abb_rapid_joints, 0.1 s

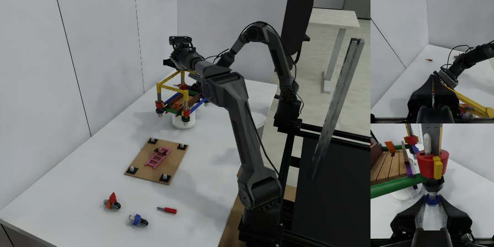R joints -1 119 -57 -84 -54 37, 416 -155 41, 43 78 -45, 88 -48 -1, 28. L joints -40 123 -116 -39 37 49, 417 -143 218, 33 -79 -51, -92 -39 1, 0. Camera -31 842 643, 34 -77 -55, -91 -41 0
T_ROB_R: MoveAbsJ [-1.4,119.0,-56.6,-84.2,-53.6,36.6], vmax, fine, tool0;
T_ROB_R: g_MoveTo 27.6;
T_ROB_L: MoveAbsJ [-40.0,122.7,-115.9,-39.3,37.5,49.0], vmax, fine, tool0;
T_ROB_L: g_MoveTo 0.0;

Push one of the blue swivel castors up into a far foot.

T_ROB_R: MoveAbsJ [-1.2,118.0,-56.3,-84.1,-53.4,37.3], vmax, fine, tool0;
T_ROB_R: g_MoveTo 16.7;
T_ROB_L: MoveAbsJ [-40.0,122.8,-116.1,-39.2,37.5,49.2], vmax, fine, tool0;
